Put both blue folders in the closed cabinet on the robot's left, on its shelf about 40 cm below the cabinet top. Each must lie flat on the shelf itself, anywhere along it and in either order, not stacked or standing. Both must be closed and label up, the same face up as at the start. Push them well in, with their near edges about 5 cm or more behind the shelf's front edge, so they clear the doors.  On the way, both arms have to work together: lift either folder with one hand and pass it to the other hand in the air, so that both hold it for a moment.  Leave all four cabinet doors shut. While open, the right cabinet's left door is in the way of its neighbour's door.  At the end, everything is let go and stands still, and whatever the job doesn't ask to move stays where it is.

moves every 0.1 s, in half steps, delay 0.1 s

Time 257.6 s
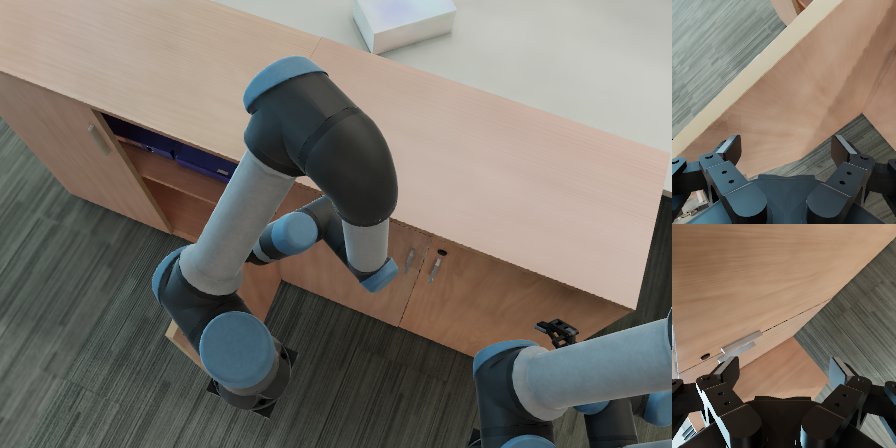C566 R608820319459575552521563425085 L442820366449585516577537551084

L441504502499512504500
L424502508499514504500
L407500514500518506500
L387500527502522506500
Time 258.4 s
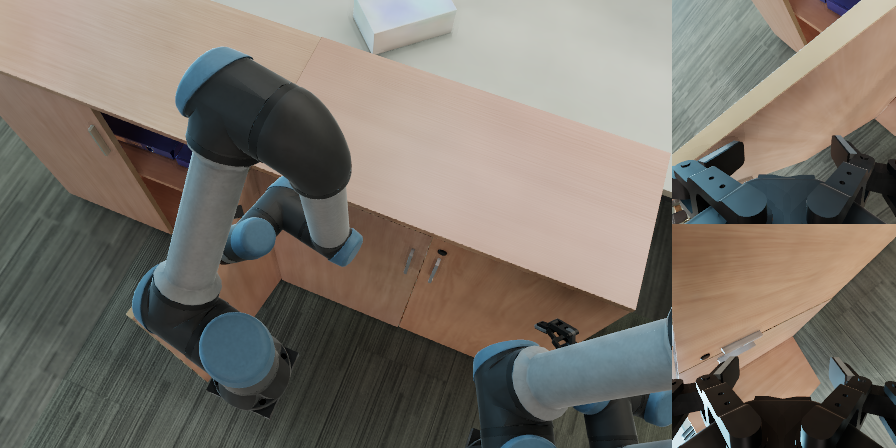C566 R608820319459575552521563425085 L421822371450583524584539539084

L347494603506532511500
L350494627506534511500
L353492647506536511500
L364492669508538510500
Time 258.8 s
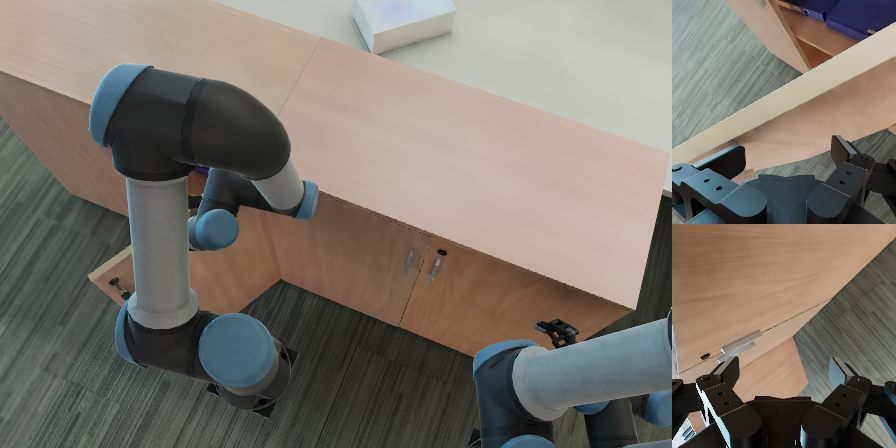C566 R608820319459575552521563425085 L404822384452581532587541528084

L376492684508538510500
L395494694508540510500
L412496703508542510500
L434496693508540510500
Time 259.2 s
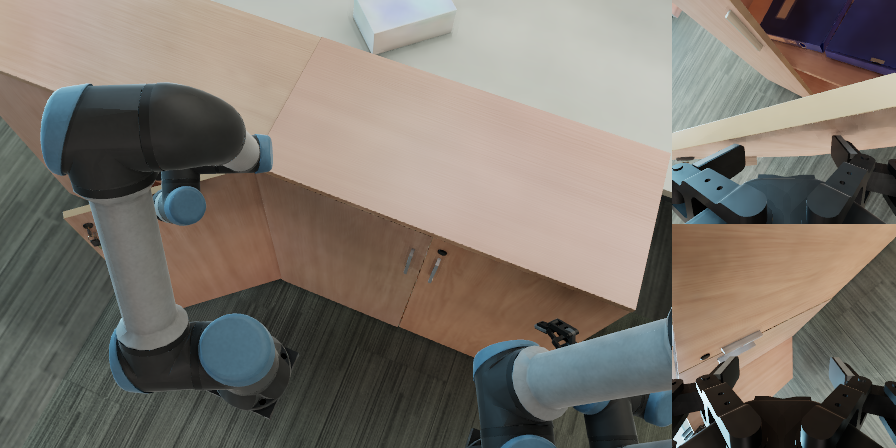C566 R608820319459575552521563425085 L390821406455579542589543515085

L452498682508538510500
L467494635507530508500
L476490589506524504500
L476478515503516503500
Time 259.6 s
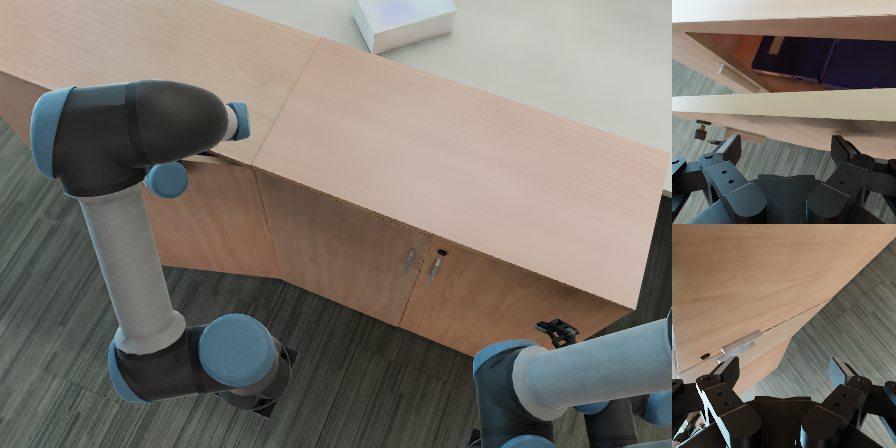C566 R608820319459575552521563425085 L385820426459576551589546503084

L473468454501508502500
L473466429
L476466419
L482476438
